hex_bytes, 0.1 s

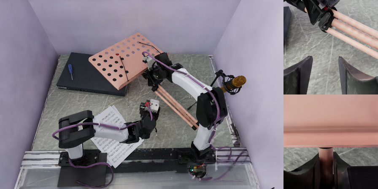R 66 816 567, -50 78 39, 71 10 70, 18. L 65 791 413, 23 10 97, 97 3 -23, 44. Camera 959, 2 86 51, 100 -2 0

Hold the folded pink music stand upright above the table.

80C80D7D97F2822807FFF8008008008008008007A2
